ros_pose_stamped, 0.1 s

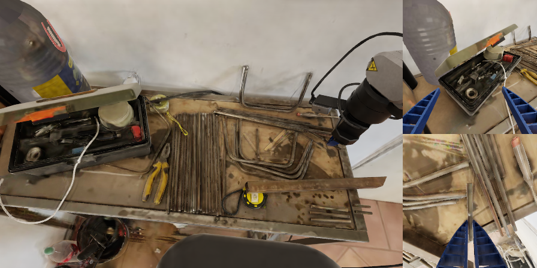R 451 -343 46, 0 0 -100, 84 -53 0, 7. L 238 520 207, 86 -44 -26, -46 -89 -1, 102. Camera 124 11 622, 48 5 -87, 9 -100 0
right_pose: {position: {x: 0.4505, y: -0.3431, z: 0.0458}, orientation: {x: -0.876, y: -0.482, z: 0.003, w: 0.000}}
right_gripper: {position: 0.0070}
left_pose: {position: {x: 0.2383, y: 0.5204, z: 0.2071}, orientation: {x: 0.771, y: -0.192, z: 0.591, w: 0.141}}
left_gripper: {position: 0.1022}

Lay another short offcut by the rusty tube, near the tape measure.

right_pose: {position: {x: 0.4448, y: -0.3372, z: 0.0476}, orientation: {x: -0.872, y: -0.490, z: 0.002, w: 0.004}}
right_gripper: {position: 0.0000}
